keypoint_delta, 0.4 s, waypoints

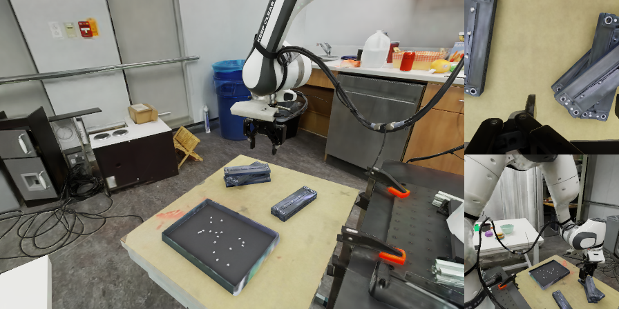R 88 368 717, -2 100 2, -82 -2 58, 78. Camera 398, -2 47 88, 100 4 0

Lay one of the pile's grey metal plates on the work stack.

R483508513482499480523502512
